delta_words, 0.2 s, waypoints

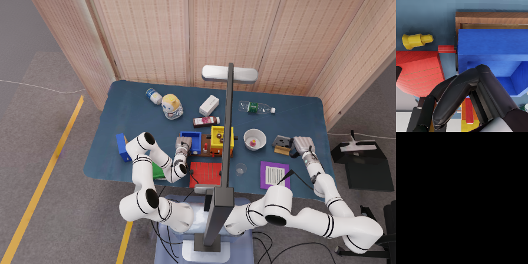R 467 1094 516, -41 90 14, 6 -12 99, 30, tips -17 92 123, -33 117 147, -32 73 91, -46 74 76, -62 80 65. L -33 1237 582, 51 86 -1, 3 0 100, 9, tips 14 93 110, 41 107 143, 35 74 84, 48 75 70, 64 78 60. Camera 1301, 1 87 49, 100 -1 0

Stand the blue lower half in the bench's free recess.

R right 0 tipaway 0 open 4i500500500 L up 3 away 4 tipaway 1 close 9i500500500
